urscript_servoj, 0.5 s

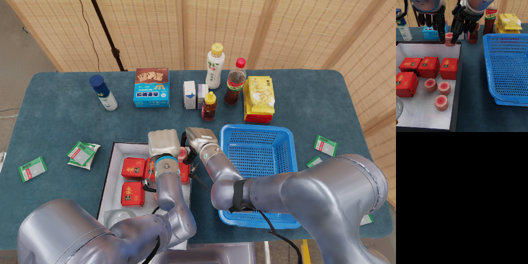R joints 109 -71 -10 -102 22 42 -6, 438 -21 151, -15 69 -71, 98 3 -18, 41, tips -19 88 117, -36 125 135, -34 80 85, -48 80 71, -62 79 58. L joints -132 -85 10 -94 -58 56 36, 439 12 162, 0 -14 -99, 100 2 0, 51, tips -6 86 125, 8 130 142, 19 78 94, 34 77 79, 51 79 68. Camera 199 -22 831, 41 -7 -91, -12 -99 2
servoj([1.9064, -1.2467, -0.1739, -1.7871, 0.3906, 0.7299, -0.1032]) # right
rq_move(155) # right
set_thumb([-0.019, 0.088, 0.117]) # right
set_index([-0.036, 0.125, 0.135]) # right
set_middle([-0.034, 0.080, 0.085]) # right
set_ring([-0.048, 0.080, 0.071]) # right
set_little([-0.062, 0.079, 0.058]) # right
servoj([-2.3005, -1.4786, 0.1716, -1.6379, -1.0141, 0.9821, 0.6277]) # left
rq_move(128) # left
set_thumb([-0.006, 0.086, 0.125]) # left
set_index([0.008, 0.130, 0.142]) # left
set_middle([0.019, 0.078, 0.094]) # left
set_ring([0.034, 0.077, 0.079]) # left
set_little([0.051, 0.079, 0.068]) # left

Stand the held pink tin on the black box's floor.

servoj([1.9334, -1.2634, -0.1697, -1.7666, 0.4265, 0.7286, -0.1111]) # right
rq_move(255) # right
servoj([-2.3000, -1.5143, 0.1680, -1.6071, -1.0193, 0.9862, 0.6246]) # left
rq_move(112) # left
set_index([0.008, 0.129, 0.142]) # left
